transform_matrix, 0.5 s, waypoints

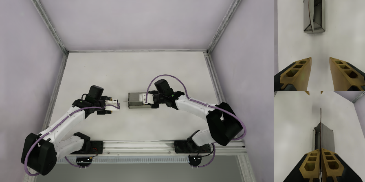R 251 -39 110, 23 67 -71, 94 3 34, 1. L 226 165 110, 38 -40 -83, -91 -2 -41, 43. Camera -157 11 955, 49 0 -87, -1 -100 0
right matrix: -0.249 0.940 0.232 0.251 0.744 0.033 0.667 -0.039 0.620 0.339 -0.708 0.110; gripper: 0.001
left matrix: -0.148 -0.912 0.383 0.226 -0.915 -0.021 -0.403 0.165 0.375 -0.410 -0.832 0.110; gripper: 0.043

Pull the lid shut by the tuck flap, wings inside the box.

right matrix: -0.300 0.913 0.277 0.235 0.753 0.048 0.656 -0.039 0.586 0.405 -0.702 0.070; gripper: 0.000
left matrix: -0.142 -0.915 0.378 0.226 -0.920 -0.019 -0.392 0.165 0.365 -0.404 -0.839 0.110; gripper: 0.044
